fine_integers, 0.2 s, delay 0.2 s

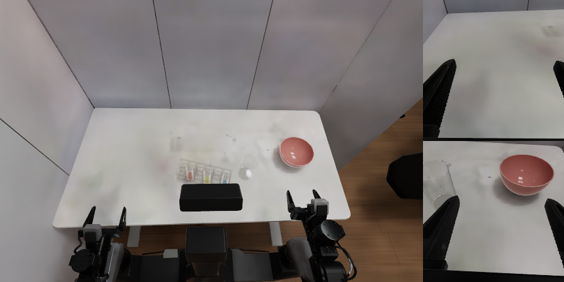R 160 -329 194, 98 1 -21, 1 -100 1, 83. L 126 332 146, 100 -1 -5, -1 -100 -4, 98. Camera -111 6 965, 53 -3 -84, -2 -100 3
15958,-32929,19422,-24396,-271,-19766,8271,12634,33250,14606,-22574,596,-21494,9800

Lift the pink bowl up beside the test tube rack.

26948,-37161,17798,-27695,1076,-14815,6768,12634,33249,14606,-22574,596,-21494,9800
